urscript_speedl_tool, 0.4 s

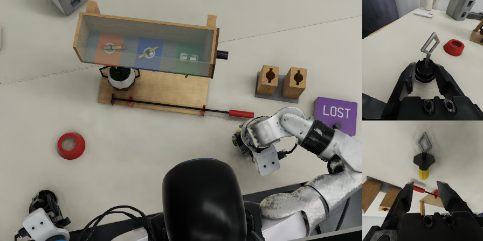R 149 1022 251, -11 97 21, -89 0 -45, 46. L -317 1043 97, -44 43 79, 87 -2 49, 34. Camera 1085, 0 96 27, 100 0 0

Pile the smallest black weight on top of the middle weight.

speedl(in_tool([0.000, 0.000, 0.000, 0.00, 0.00, 0.00]), a=5) # right
rq_move(110) # right
speedl(in_tool([-0.005, -0.001, 0.001, 0.00, 0.00, 0.00]), a=5) # left
rq_move(255) # left
